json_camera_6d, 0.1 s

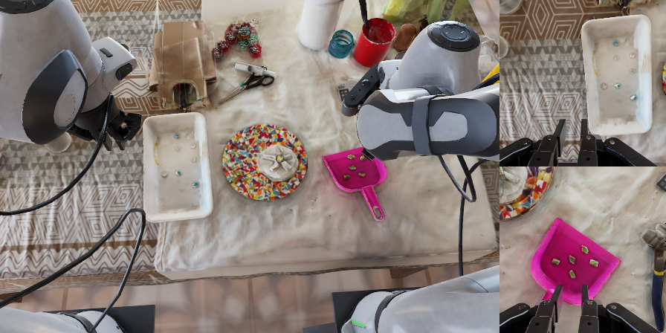R 268 -35 846, -2 41 91, 65 -69 32, 24. L -256 -45 738, -3 40 92, 100 -2 4, 21. Camera 863, 2 -41 -91
{"right": {"position": [0.268, -0.035, 0.846], "rotation": [-0.758, -0.603, 0.250, 0.652, -0.687, 0.321], "gripper": 0.024}, "left": {"position": [-0.256, -0.045, 0.738], "rotation": [-0.038, -0.915, 0.401, 0.999, -0.024, 0.042], "gripper": 0.021}}

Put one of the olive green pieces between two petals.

{"right": {"position": [0.268, -0.035, 0.846], "rotation": [-0.757, -0.604, 0.248, 0.653, -0.686, 0.322], "gripper": 0.024}, "left": {"position": [-0.259, -0.039, 0.731], "rotation": [-0.014, -0.913, 0.409, 1.000, -0.004, 0.025], "gripper": 0.021}}
